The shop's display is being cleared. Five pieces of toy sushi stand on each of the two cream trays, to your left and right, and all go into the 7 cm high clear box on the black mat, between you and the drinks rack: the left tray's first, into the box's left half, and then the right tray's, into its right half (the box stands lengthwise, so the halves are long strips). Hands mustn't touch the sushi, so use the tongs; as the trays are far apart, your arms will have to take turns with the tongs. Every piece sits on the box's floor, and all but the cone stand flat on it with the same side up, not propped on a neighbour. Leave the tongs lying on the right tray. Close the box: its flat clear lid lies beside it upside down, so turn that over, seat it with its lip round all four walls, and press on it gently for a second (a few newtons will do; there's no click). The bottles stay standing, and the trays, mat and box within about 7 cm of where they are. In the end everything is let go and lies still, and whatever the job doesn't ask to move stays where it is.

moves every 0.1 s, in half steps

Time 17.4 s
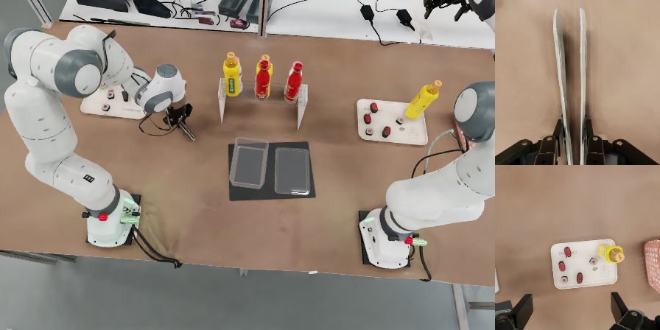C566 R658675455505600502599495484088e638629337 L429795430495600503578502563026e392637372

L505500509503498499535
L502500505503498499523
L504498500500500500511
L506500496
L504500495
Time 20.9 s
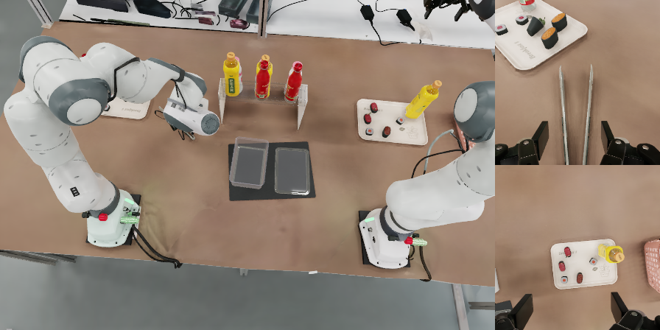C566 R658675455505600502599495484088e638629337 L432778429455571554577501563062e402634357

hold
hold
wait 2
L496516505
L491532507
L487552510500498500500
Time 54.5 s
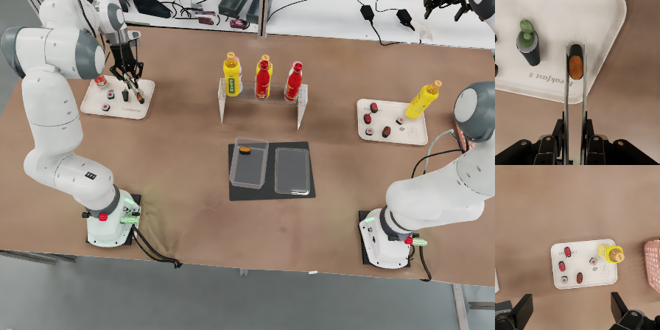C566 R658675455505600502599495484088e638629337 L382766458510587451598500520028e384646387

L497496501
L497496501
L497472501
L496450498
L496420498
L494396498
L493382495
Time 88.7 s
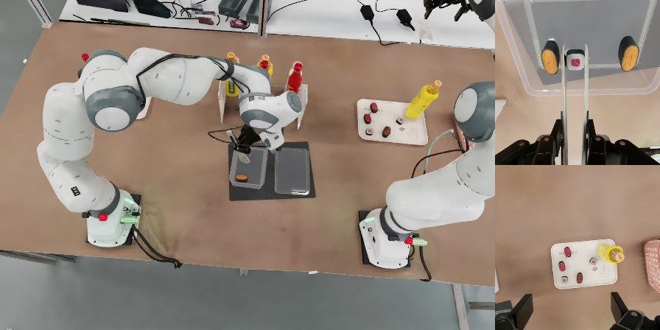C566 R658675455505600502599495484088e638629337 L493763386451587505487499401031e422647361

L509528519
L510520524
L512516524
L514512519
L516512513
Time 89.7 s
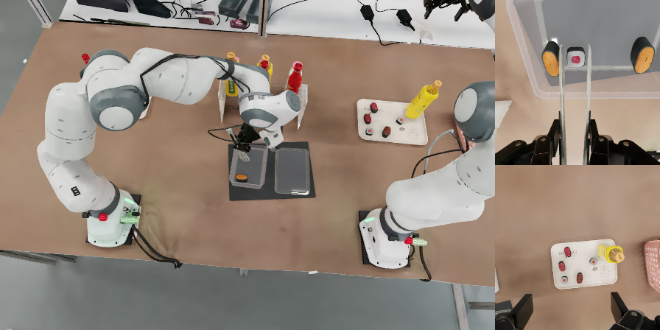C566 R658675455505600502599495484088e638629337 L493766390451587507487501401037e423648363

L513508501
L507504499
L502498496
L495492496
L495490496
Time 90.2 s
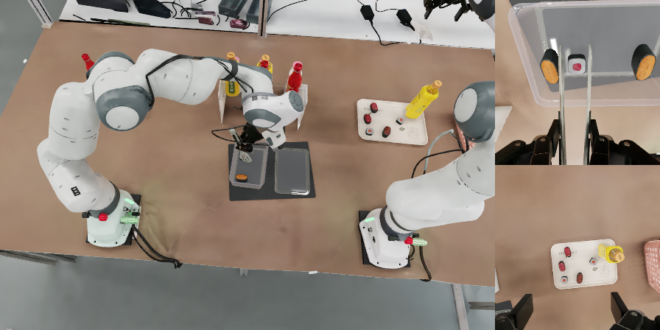C566 R658675455505600502599495484088e638629337 L495767390450587506487500401037e425651364

L494492498
L494496500
L496496500
L496498500
L496472500
L496448500
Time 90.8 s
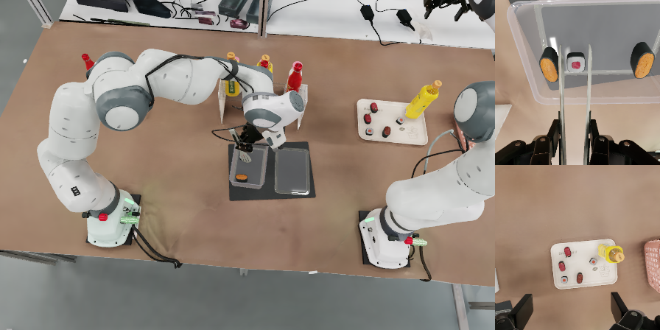C566 R658675455505600502599495484088e638629337 L495766390450586506488500401037e425650364

L496416500
L498392499
L494378498
L490376494
L459388494493492495500
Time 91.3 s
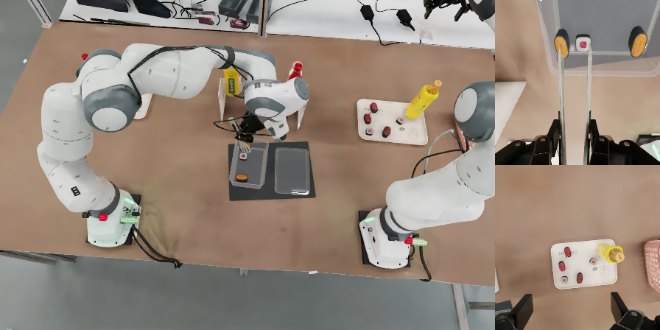C566 R658675455505600502599495484088e638629337 L494747392449585509489504401037e420645360

L431402495492482494500
L407438500492476494500
L388468503491472496500
L380492502493472497500
L405504495493478495500
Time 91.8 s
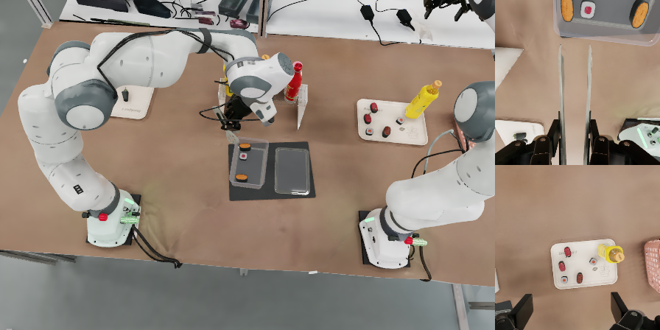C566 R658675455505600502599495484088e638629337 L482736394448586501501502400037e411638357

L410510493496476494500
L412512492498474490500
L405510495498470490500
L422508496498476488500
L416506498500474489500
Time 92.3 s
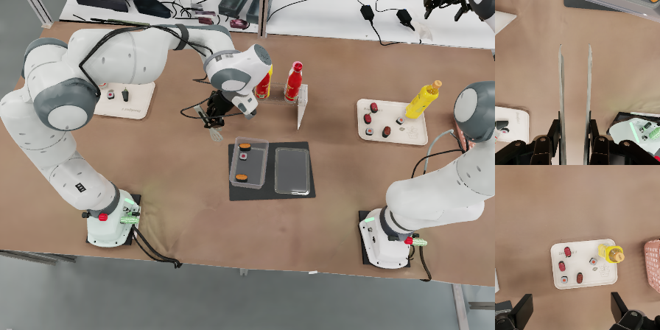C566 R658675455505600502599495484088e638629337 L465737396448585492516501401037e401632353

L415508497500472489500
L406508498500468489500
L426508495500474489500
L425508499501472487500
L423508503501470487500
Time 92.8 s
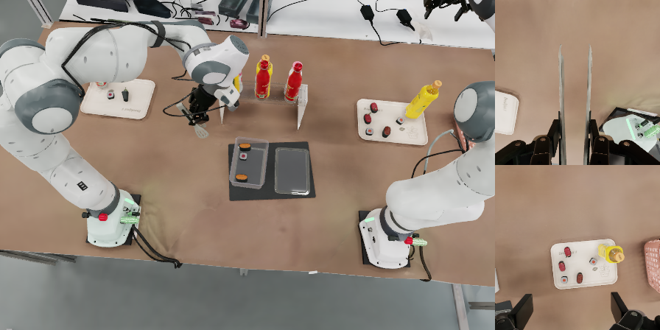C566 R658675455505600502599495484088e638629337 L450737399450585485530502405037e393629349

L413510505501466487500
L432508502501474487500
L431508504501472487500
L432508508503470488500
L423510513503468488500
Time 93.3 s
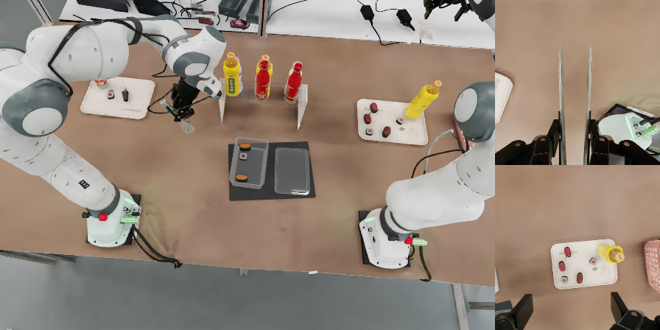C566 R658675455505600502599495484088e638629337 L436737403453585478545502411037e387627346

L415510521503464488500
L414510525503462488500
L416510524504462486500
L420510525504462486500
L424510527504462486500
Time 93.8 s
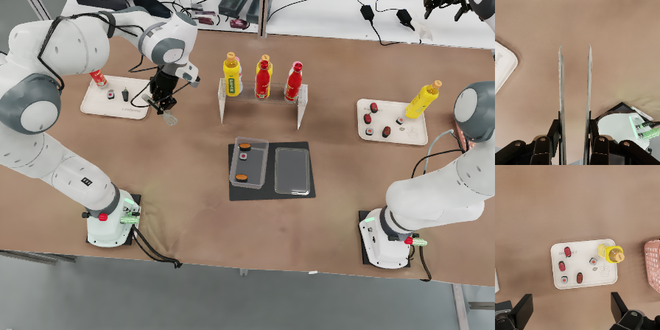C566 R658675455505600502599495484088e638629337 L418738411458586470562502422037e382626345

L426510528505464487500
L429510531505462489500
L430510534505462489500
L431510536505464489500
L433510541506464490500
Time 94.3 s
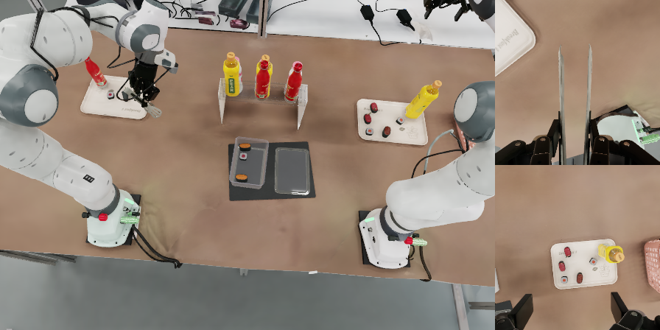C566 R658675455505600502599495484088e638629337 L402739418467587463577502436037e379626346

L433510546506464490500
L436508549506464492500
L438508556506464492500
L440510562505464493500
L442514567505464493500
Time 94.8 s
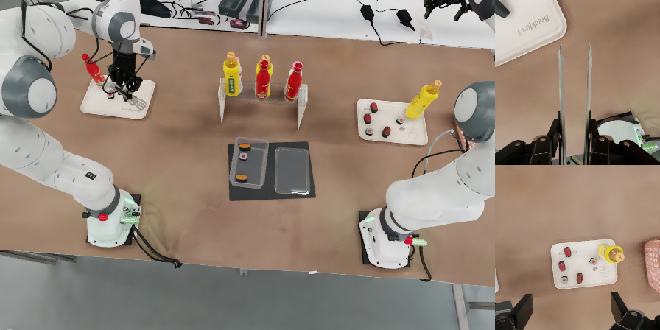C566 R658675455505600502599495484088e638629337 L386738426476588459588502453037e376626348

L441518569503462493500
L440520571503462493500
L442518571503462493500
L441518573503462493500
L441516575502462494500
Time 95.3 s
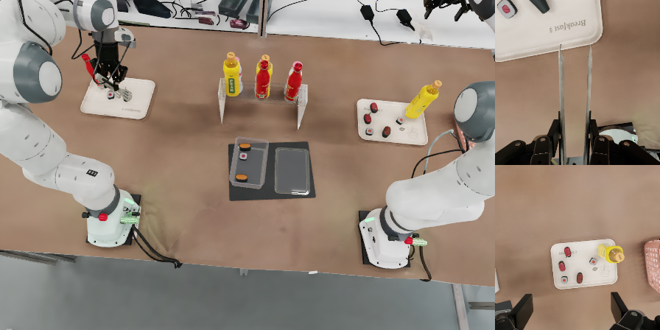C566 R658675455505600502599495484088e638629337 L372739436485589456596502471037e375628356

L441516573502462494500
L439514574502462494500
L438514572502462494500
L439512568500464494500
L437520567500464494500
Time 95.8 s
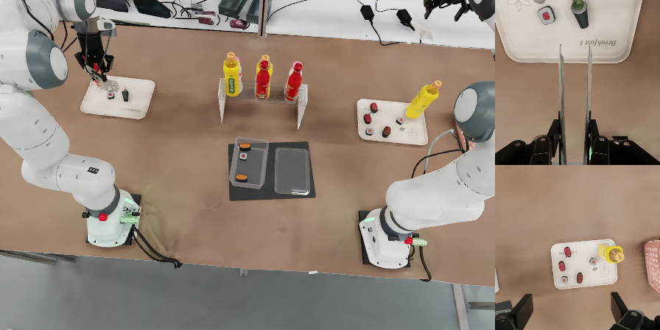C566 R658675455505600502599495484088e638629337 L358741447494590456600503491037e373632367

L437526569500464494500
L446530562500468496500
L457540556500472496500
L469544548500476496500
L479546541500480496500
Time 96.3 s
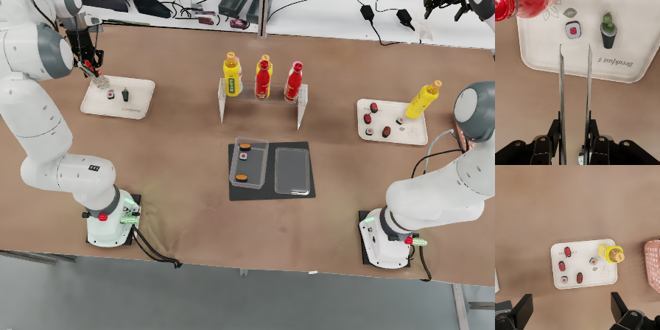C566 R658675455505600502599495484088e638629337 L348746455501589455600502506037e371637377

L483542536502482494500
L488532530504486495500
L491528527504488495500
L494526524506490496500
L497528523506492496500
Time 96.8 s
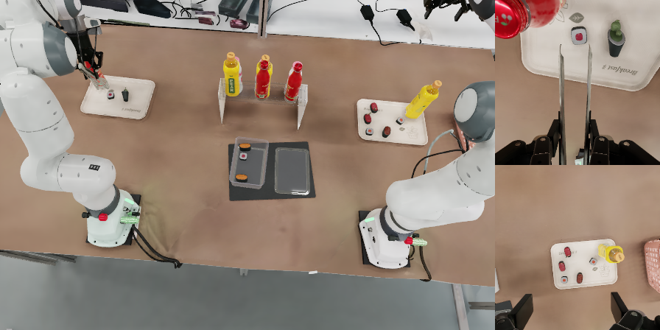C566 R658675455505600502599495484088e638629337 L346750456503589454599502510037e371640381

L499530523506492496500
L499532523506492496500
L497532523506492496500
L498530521506492496500
L498524521506492496500
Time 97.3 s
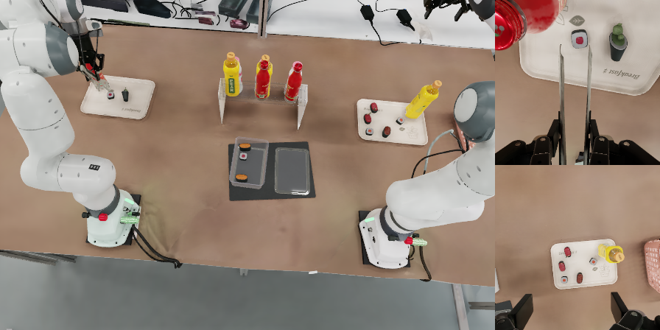C566 R658675455505600502599495484088e638629337 L346754457503589454599503511037e371642383

L499518519506492496500
L499514519507492494500
L499512519507492494500
L499510519508492497500
L499510519508494497500
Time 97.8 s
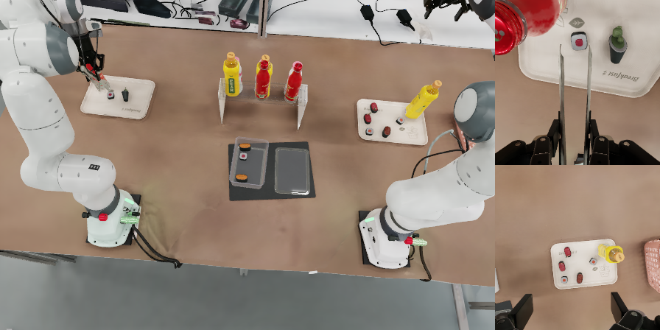C566 R658675455505600502599495484088e638629337 L346754458504589455599502512037e370642383

L498510516506494496500
L498508510
L500506506
hold
hold
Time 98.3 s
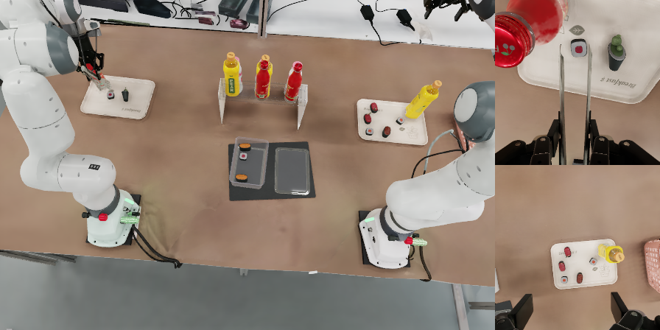C566 R658675455505600502599495484088e638629337 L345756459507590457599500515037e370643384

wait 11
L500498496
L502510496500498500500
L503522497497494501500
L507536499497492501500
L507546499499488502500
L506548500499488502500
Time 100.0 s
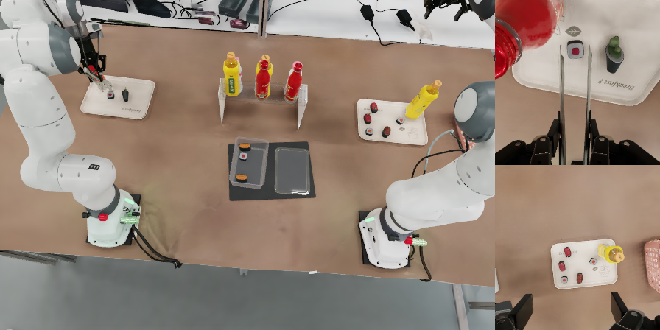C566 R658675455505600502599495484088e638629337 L347759460508590456599499516037e370644386

L504546502501488503500
L501540498501490503500
L501536498501490503500
L499532497501492503500
L499532497501492503500
